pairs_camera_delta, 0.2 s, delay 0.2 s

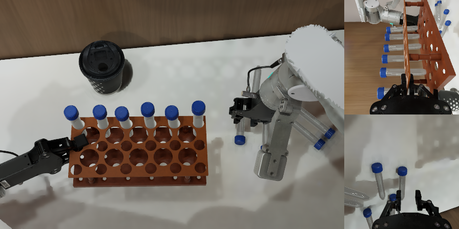R 140 8 981, -22 30 93, -97 -17 -17, 26. L -145 46 828, 90 -40 19, -1 42 91, 4. Camera 970, 0 -42 -91

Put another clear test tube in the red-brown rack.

R: position x=-1 y=+5 z=+15 rotation rx=-0.1 ry=+4.9 rz=-1.7 grip=-1 | L: position x=+0 y=+0 z=+0 rotation rx=+0.0 ry=-0.1 rz=+0.0 grip=-4
